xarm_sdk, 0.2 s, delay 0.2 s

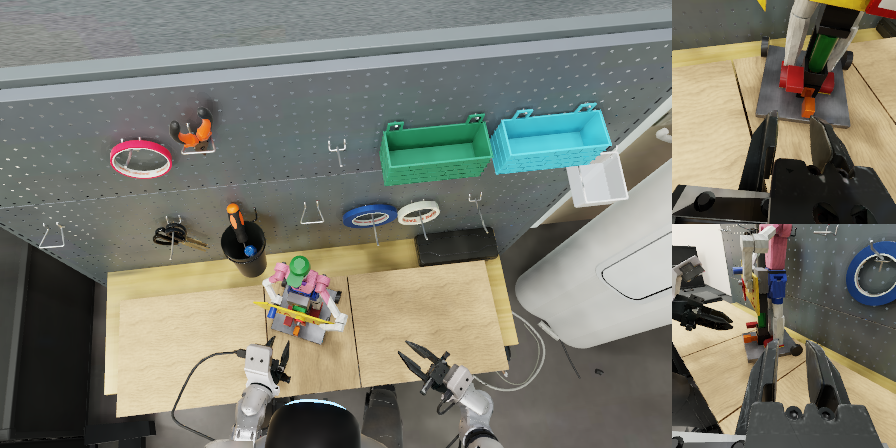R 223 -147 199, 55 83 6, 83 -55 -2, 21. L 229 116 106, 86 -18 -48, -22 -98 -2, 28. Camera 75 -10 1257, 36 2 -93, 8 -100 1
right.set_servo_cartesian([222.6, -147.1, 199.1, -19.2, -86.1, -104.3])
right.set_gripper_position(219)
left.set_servo_cartesian([228.7, 116.1, 106.4, -178.1, -61.4, -14.3])
left.set_gripper_position(284)

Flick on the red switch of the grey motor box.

right.set_servo_cartesian([222.4, -147.0, 199.1, -19.4, -86.1, -104.0])
right.set_gripper_position(211)
left.set_servo_cartesian([246.2, 111.4, 102.6, -178.2, -61.4, -14.1])
left.set_gripper_position(297)
